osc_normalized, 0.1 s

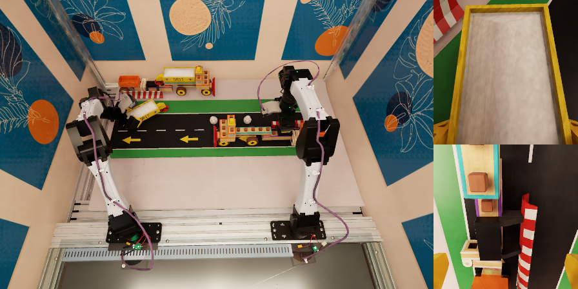R 427 -283 118, 1 -2 -100, 100 3 1, 93. L 514 366 44, 38 -64 -67, -85 -53 2, 72. Camera -166 -1 943, 50 -1 -87, -1 -100 0

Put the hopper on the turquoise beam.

[0.000, 0.000, 0.000, 0.000, 0.000, 0.000, -1.00, -0.014, -0.041, 0.025, 0.006, 0.000, -0.020, 0.33]
